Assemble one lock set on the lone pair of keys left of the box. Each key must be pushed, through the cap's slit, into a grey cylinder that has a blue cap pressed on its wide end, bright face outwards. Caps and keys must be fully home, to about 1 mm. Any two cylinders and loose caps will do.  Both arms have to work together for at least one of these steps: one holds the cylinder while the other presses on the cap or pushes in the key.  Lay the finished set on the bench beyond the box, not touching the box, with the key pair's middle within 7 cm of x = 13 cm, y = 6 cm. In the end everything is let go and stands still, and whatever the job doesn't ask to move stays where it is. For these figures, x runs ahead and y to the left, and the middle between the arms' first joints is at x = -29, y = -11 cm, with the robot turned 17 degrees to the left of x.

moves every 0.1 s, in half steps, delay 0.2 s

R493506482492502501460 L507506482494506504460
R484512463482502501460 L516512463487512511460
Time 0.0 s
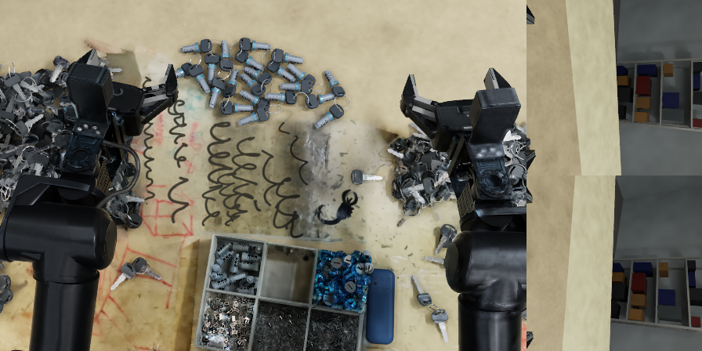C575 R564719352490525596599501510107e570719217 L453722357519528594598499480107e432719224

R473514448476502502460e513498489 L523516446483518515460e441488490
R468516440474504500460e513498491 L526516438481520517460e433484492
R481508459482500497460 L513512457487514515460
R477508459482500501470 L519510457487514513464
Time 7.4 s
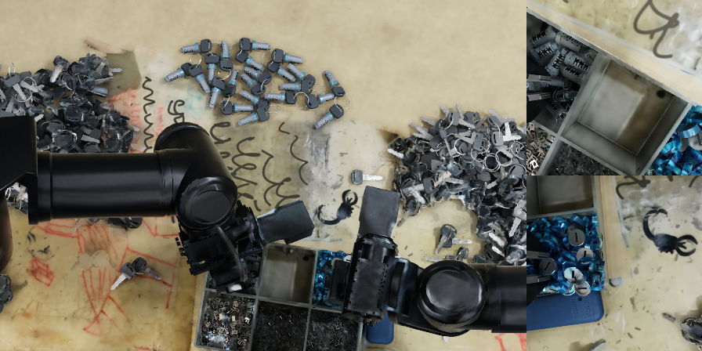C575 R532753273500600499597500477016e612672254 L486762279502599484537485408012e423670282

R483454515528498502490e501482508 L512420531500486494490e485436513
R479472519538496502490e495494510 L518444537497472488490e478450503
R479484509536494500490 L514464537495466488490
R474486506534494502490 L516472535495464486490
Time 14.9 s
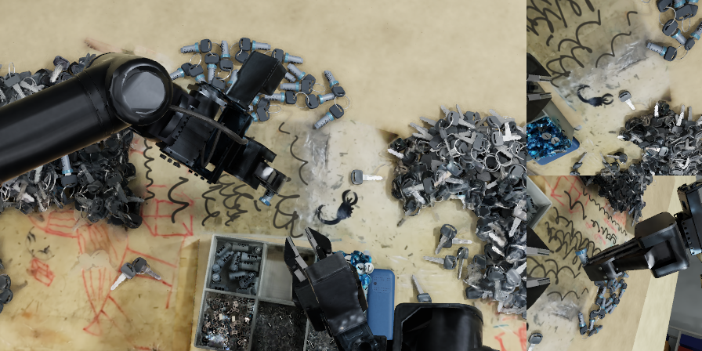C575 R513731290465554576589493545023e613693227 L503736311546588490572457446012e416663281

R519490509487476479500 L500518502511532509490
R519490509489478479500 L498518502513534509490
R520494507487478479500 L500518500513534509490
R517494509487478479500 L498518498513534509490
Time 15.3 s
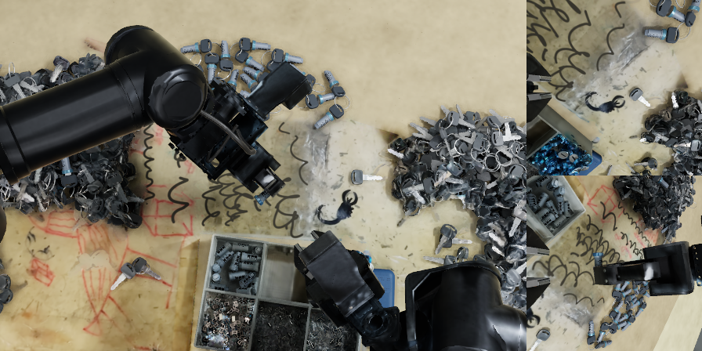C575 R516732288463570561577487562023e614686236 L502740311537592487559466426012e423661284

R517494509487478479500e479486549 L500518496510536507490
R512492507485478479500 L498518496511534509490
R512494505485478479500 L500518498513534509490
R513494509487478479500 L500518498513536509490
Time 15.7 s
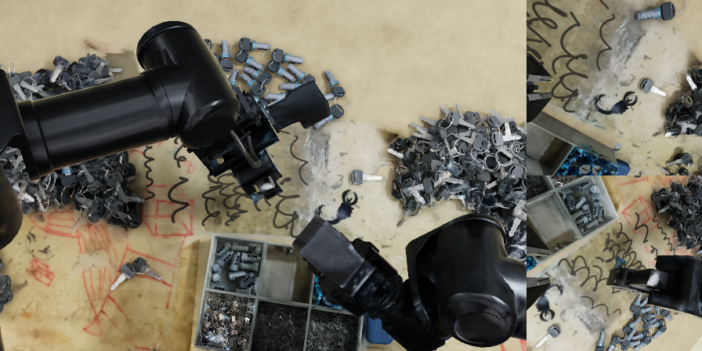C575 R520733287467583544563485576023e612682245 L502745312528595487540476411012e428659286

R512498503485478479500 L498518498513534509490
R512498503485476479500 L496520498513534509490
R514498503483476477500e472442562 L496520500513534509490
R514498503483478477500e472434560 L496520498513534509490
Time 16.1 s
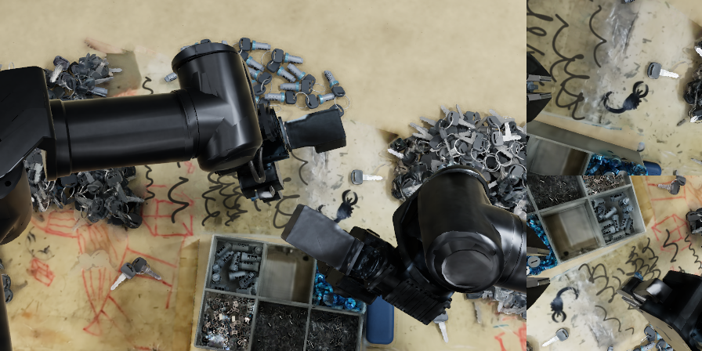C575 R524733286475593528547487587023e606677256 L502749312519598490517487402012e433656287

R520496507487476477500 L496520498513536509490e514498501
R516498501485476477500 L496520498511536509490e512502501
R514510499485478477500e461440547 L500534494508528507490
R514518503485478479500 L498546494506522508490
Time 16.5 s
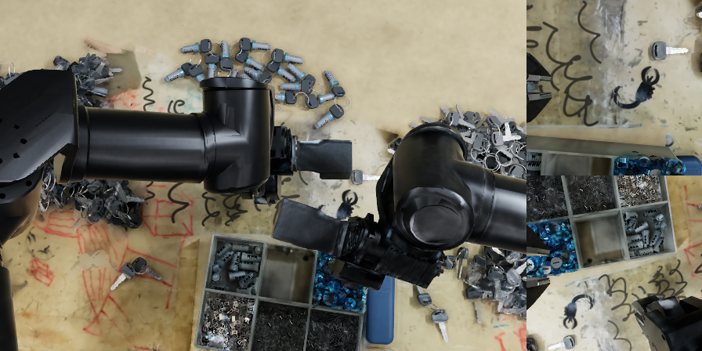C575 R527734284487599510529494596023e600668267 L501753312511599496492497400012e436655288

R512508505493486486500 L496532496502512504490
R504514504500494494500 L496524498
R502526500e496482506 L498520502
R502530494e497476508 L498522500
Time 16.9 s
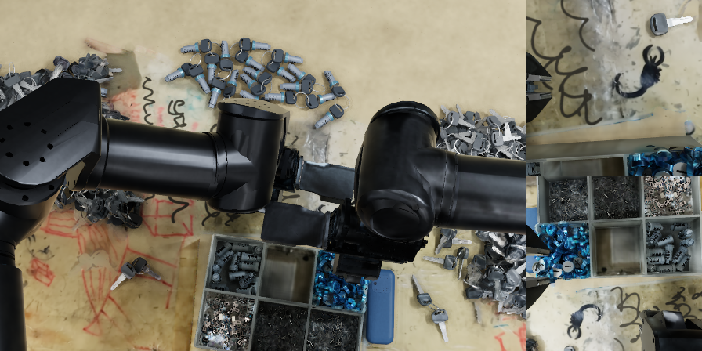C575 R529737285498600501517499599023e593660273 L501760312508600498479500402012e439657288

R506520500500496496500 L500518500e498526494
R504516500 L498514500e496526494
R500516498 L500512496
R500514496e493472508 L498510500
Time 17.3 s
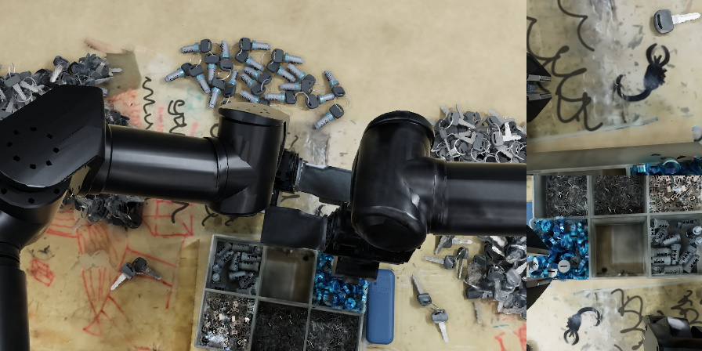C575 R530742284499600500515500599023e593657274 L501763312507600499479501402012e439660287

R500508496e493460510 L498510502
R506498506 L500514502
L500514502
Re494480504 L500508500
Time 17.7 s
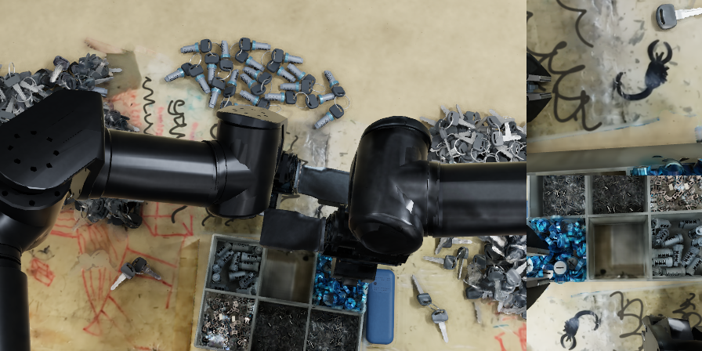C575 R530744284499600500515500599023e592654275 L501765312508600499480500402012e439662287

Re494480504 L498506496e496514496
L498506494e496514496
L497506492
L497506492
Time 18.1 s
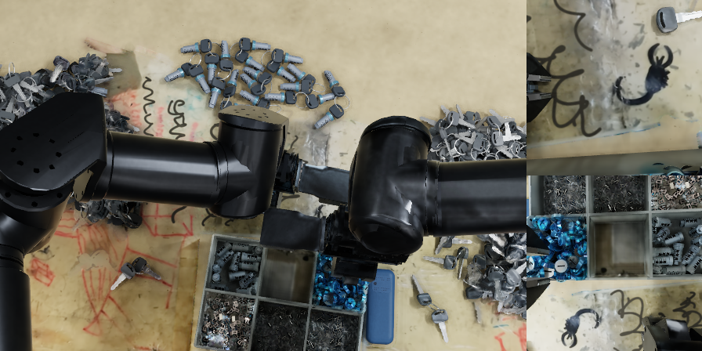C575 R530744284500600500515500599023e591651276 L501766313508600500479501402012e439663287

L498506494
L498506494
L498506494
L496506494
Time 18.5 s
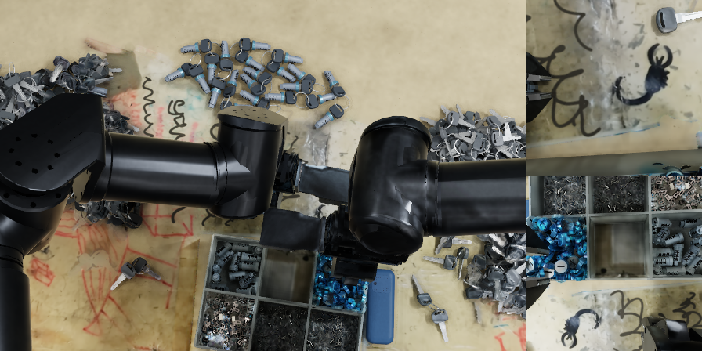C575 R530744284499600500515500599023e591651276 L501766313508600499480501402012e439664287

L496506494
L498506494
L498506494
L498506494
R486516503 L498506494498500502514
R472534506 L498506494498500502513
R480548503 L494478494500500500510
R494550498e480512507 L494446500
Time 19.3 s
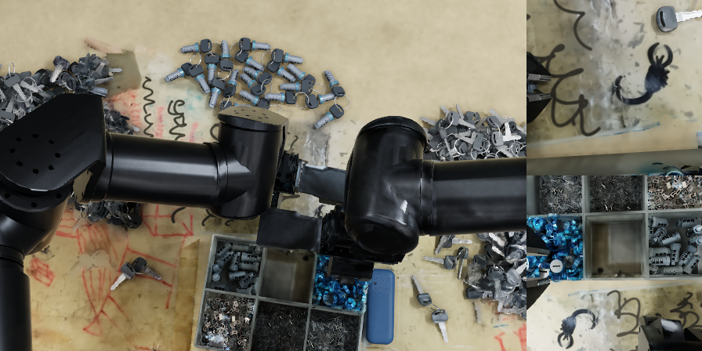C575 R528745285499600500515500599023e590652277 L501766312507600499480500402017e438663287

R502540494e486502505 L480432503500498502492
R506524502 L464436496496496504492
R502512506 L468456496496498502495e466480498
R502506502 L459474493494496504500e464492494
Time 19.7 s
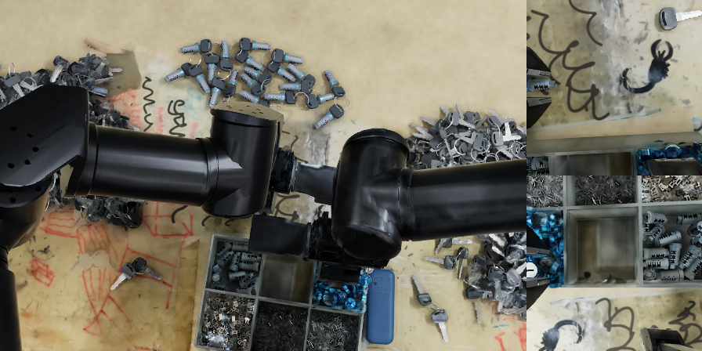C575 R526754284499600500515500599023e586655278 L497758310506600497481498402019e435659287

R502504500 L445486479490492507500
L436490478491492509500
R500502500498500500478 L435488482491494509500
R500502500498500500478 L433488480491494509500
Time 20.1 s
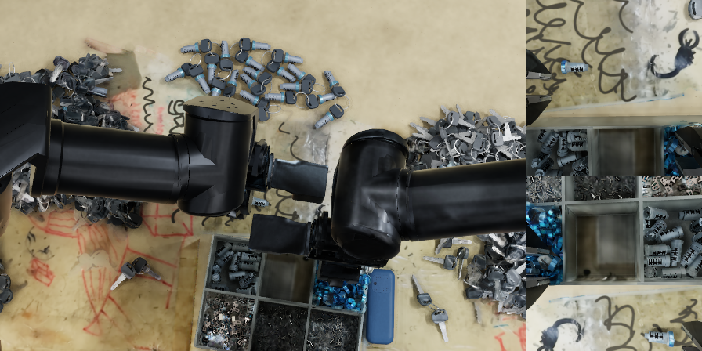C575 R526755285499600500515500599023e586655278 L488754306502600491485491402016e427656286

R500502502500500500490 L435490480491492509500
R502502500500500500491e494490504 L434490478491492509500
R502502500500500500491e494488504 L433488480491492509500
R502502502500500498491 L439488482491492509500
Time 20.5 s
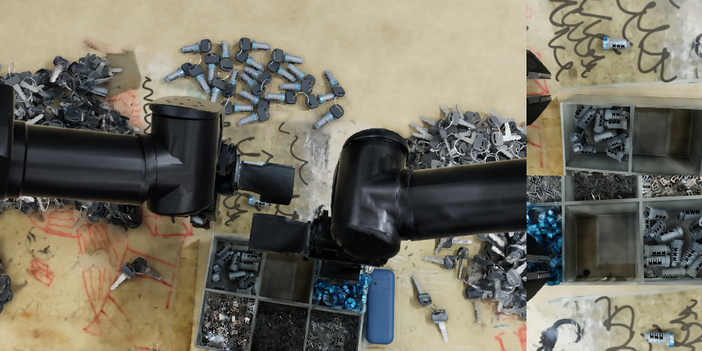C575 R526755285499600499515501599010e585655278 L474752301497599483490483402016e419653284

R502502500 L461492490496496504500
R502500500 L469494492496498504500
L469494492496496504500
L470494496496496504500
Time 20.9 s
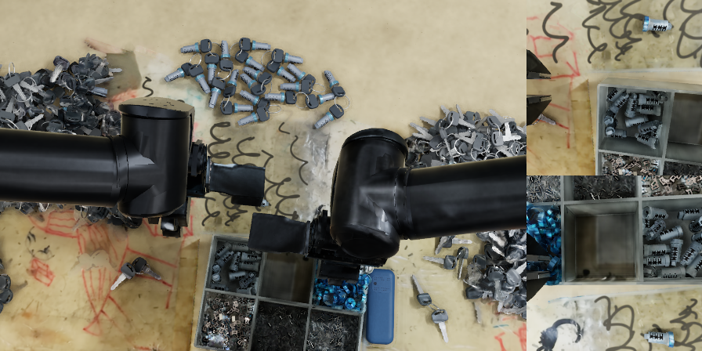C575 R526755285499600500515501599010e585653279 L464751297493597477495477403016e413651282

L474494494
L480494497498498502500
L484494499
L486494501500498502500
